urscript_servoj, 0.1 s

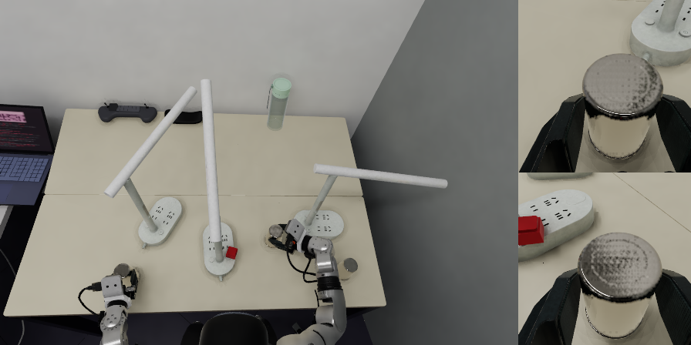R joints -36 -42 10 19 22 18 63, 349 -149 85, 47 77 -42, 85 -52 -1, 49. L joints 20 31 34 -30 -35 42 -11, 251 300 68, 90 9 -43, 10 -99 0, 49. Camera 4 0 1023, 52 -10 -85, -7 -99 8
servoj([-0.6202, -0.7393, 0.1685, 0.3367, 0.3866, 0.3163, 1.0935]) # right
rq_move(103) # right
servoj([0.3570, 0.5325, 0.5907, -0.5165, -0.6029, 0.7244, -0.1907]) # left
rq_move(103) # left

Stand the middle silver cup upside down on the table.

servoj([-0.6374, -0.7364, 0.1643, 0.4697, 0.3637, 0.2214, 1.1240]) # right
rq_move(140) # right
rq_move(141) # left
